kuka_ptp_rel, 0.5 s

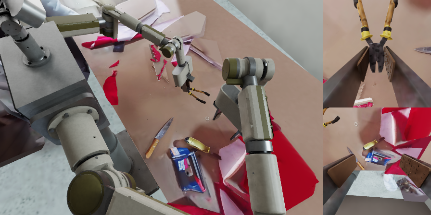R joints 19 37 -108 -74 -101 -124, 423 -368 357, -2 0 -100, 0 -100 0, 84. L joints 15 89 -68 -76 68 -5, 539 -22 106, 11 -26 -96, -89 -45 2, 25. Camera 78 -486 983, 27 42 -86, 84 -54 0

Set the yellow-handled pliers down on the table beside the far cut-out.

L: PTP_REL {A1 2.62, A2 7.79, A3 22.29, A4 7.72, A5 -3.02, A6 -25.06}
L: GRIP(0.0)
